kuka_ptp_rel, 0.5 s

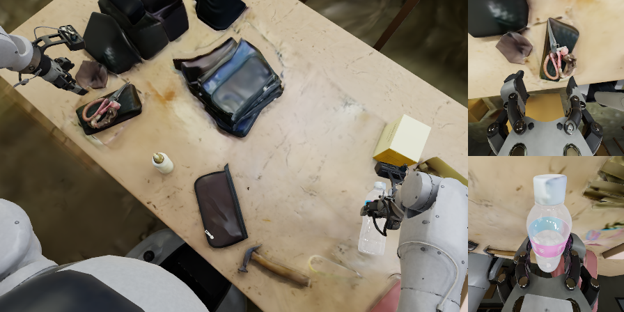R joints -6 -70 3 -39 -11 -6 83, 540 -248 89, -8 -5 -100, 46 -89 0, 68. L joints 21 19 -1 -90 2 -26 -45, 248 634 167, 26 -2 -97, -11 -99 -1, 77. Camera 240 11 891, 20 18 -96, 67 -74 0

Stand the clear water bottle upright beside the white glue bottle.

R: PTP_REL {A1 0.73, A2 21.40, A3 3.09, A4 -43.06, A5 0.16, A6 14.15, A7 -12.90}
R: GRIP(50.2)
L: GRIP(77.6)
